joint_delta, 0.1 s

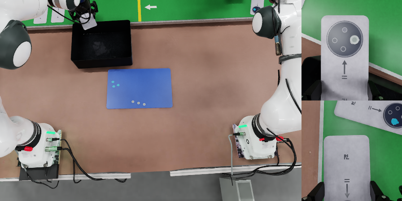R joints 4 61 -3 -49 -9 111 93, 796 -532 103, 1 -20 -98, -100 -5 1, 73. L joints -58 26 37 -112 -13 138 -39, 596 303 137, 11 7 -99, 40 -91 -2, 73. Camera -158 -8 1029, 31 -1 -95, -4 -100 0

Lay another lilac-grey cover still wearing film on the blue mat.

R500498499495499503500487 L558519474530477510607487
